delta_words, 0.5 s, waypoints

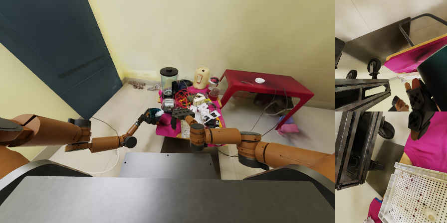R 80 679 458, -16 91 -39, -46 -42 -79, 150, tips -95 -47 167, -183 -206 115, -159 -230 112, -37 -90 43, -19 -109 35. L -87 676 513, 89 36 -29, 13 41 90, 52, tips -86 54 162, -120 140 138, -80 144 151, -37 90 42, -18 109 35. Base. Camera 737, 0 74 67, 100 0 0

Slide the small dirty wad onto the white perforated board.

R left 2 down 16 near 3 tipnear 2 cw 1 tipright 1t500499500i500500500m499501493r499500499l500500500 L right 0 close 4t500500500i500500500m500500500r500501500l500500499 B500500499
